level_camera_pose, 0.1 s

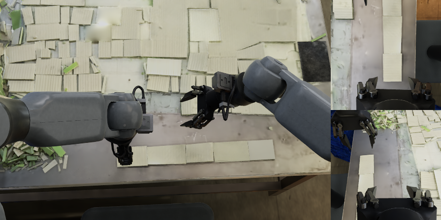R 48 1110 363, -57 82 0, 0 0 100, 71. L -105 1143 270, 0 100 0, 5 0 -100, 71. Camera 1251, 0 95 32, 100 0 0
R512777341443582500500500600071 L474786318500600500505500400071

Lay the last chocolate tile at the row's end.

R512777341443582500500500600072 L474785318501600500505500400072
